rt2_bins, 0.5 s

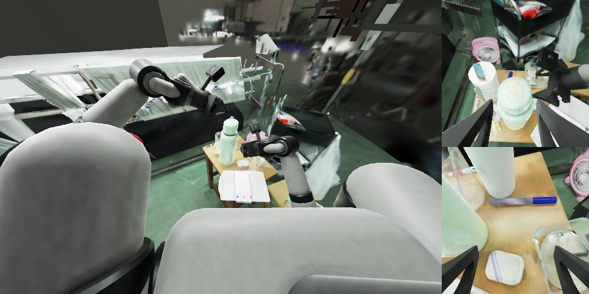R 495 -96 109, 66 24 -72, 29 -96 -5, 75. L 487 45 329, 45 -70 -56, -84 -54 0, 44. Base. Camera 63 57 556, 70 -2 -71, -1 -100 2

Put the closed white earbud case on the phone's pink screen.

0 113 135 107 120 129 110 38 128 128 128 128 128 128 128 128 128 128
